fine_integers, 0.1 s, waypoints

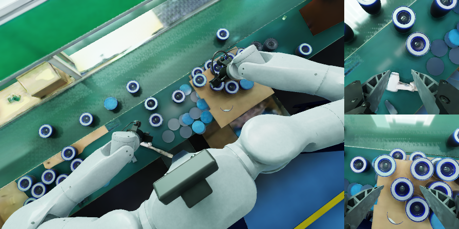R 263 -357 136, 25 4 -97, 10 -99 -1, 82. L 247 90 76, 18 -20 -96, -68 -73 2, 48. Camera 123 -13 908, 14 -9 -99, -55 -84 -1
26301,-35677,13624,-30853,-1585,-3892,8155,24706,8980,7590,27961,-10889,3725,4769

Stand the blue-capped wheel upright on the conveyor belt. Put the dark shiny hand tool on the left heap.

21634,-40989,12624,-30743,-1874,-4676,8259,24093,15354,6590,29086,-9535,2217,4598
